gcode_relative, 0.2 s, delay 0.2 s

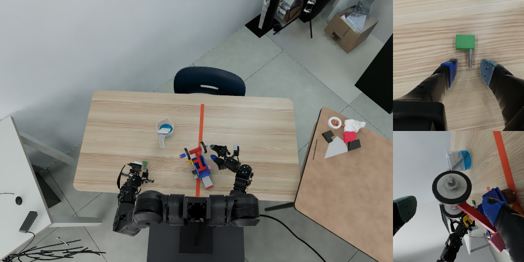R 292 -69 129, 58 77 -26, -28 -10 -95, 82. L 222 291 16, 69 -15 -71, -22 -98 -1, 27. Camera -41 -6 1324, 35 1 -94, 2 -100 -1

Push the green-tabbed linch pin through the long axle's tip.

T1 G91 G1 X0.0 Y0.0 Z0.0 A0.0 B0.0 C0.0 S82.5
T2 G91 G1 X0.3 Y0.0 Z-0.2 A0.0 B0.0 C0.0 S26.9
